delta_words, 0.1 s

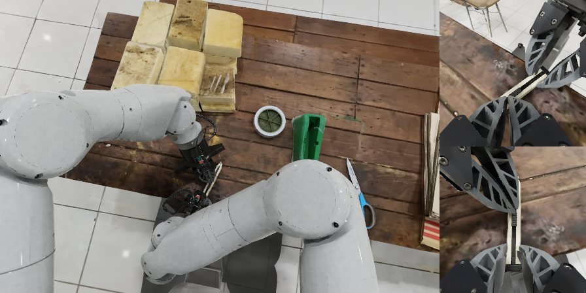R -52 750 8, 23 87 44, 89 0 -46, 18. L -29 742 68, 29 77 -57, -89 0 -46, 0. Camera 763, 0 98 22, 100 0 0

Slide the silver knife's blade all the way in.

R right 0 tipaway 0 close 18 L left 8 near 13 tipaway 0
